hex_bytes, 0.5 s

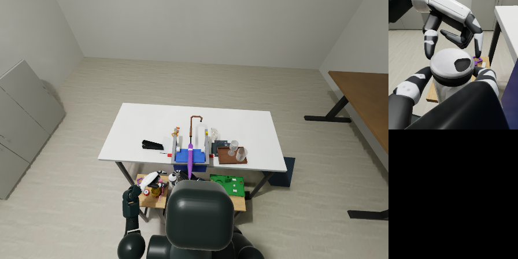R -111 1066 450, -93 34 -12, -10 6 99, 50, tips 10 62 189, 26 129 188, 7 87 132, -14 98 127, -34 112 121. L -155 1071 447, 93 36 10, -13 6 99, 70, tips 8 84 192, -3 154 195, 15 94 146, 37 102 140, 57 114 132. Camera 1134, 2 78 62, 100 -2 0

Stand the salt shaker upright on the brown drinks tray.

8008008008008008009AE8008008008008008008008008008008008008008008007FA8007738037F78003F7800800800800800800800800800800800800800800800
